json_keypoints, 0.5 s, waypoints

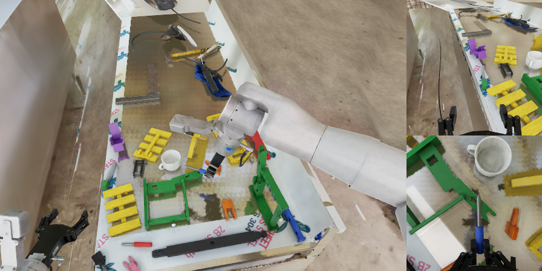R 544 -11 80, 15 24 -96, 85 -52 1, 11. L 458 359 91, 93 -20 -30, -21 -98 0, 70. Camera 121 71 694, 68 -10 -73, -15 -99 0
{"right": {"points": [525.9, -39.4, 195.2, 531.1, -3.0, 79.9, 557.8, -19.3, 80.2]}, "left": {"points": [345.7, 382.0, 127.2, 448.4, 314.5, 91.0, 466.9, 402.5, 91.0]}}

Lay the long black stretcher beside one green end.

{"right": {"points": [555.5, -45.8, 166.4, 575.7, -17.9, 51.0, 587.6, -34.0, 50.9]}}
